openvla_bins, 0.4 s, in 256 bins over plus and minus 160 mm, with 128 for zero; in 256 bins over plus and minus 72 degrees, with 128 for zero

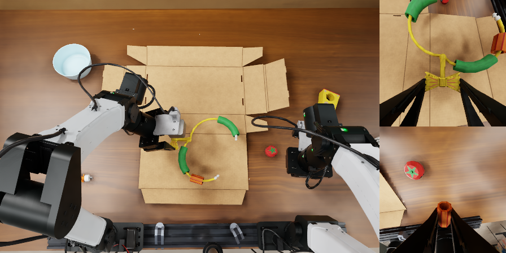R 292 116 710, 6 37 93, 99 9 -10, 21. L -52 32 750, 60 33 73, -7 93 -37, 61. Camera 788, 0 -30 -95

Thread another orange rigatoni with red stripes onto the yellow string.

92 122 124 127 129 125 38 128 128 128 128 128 128 137
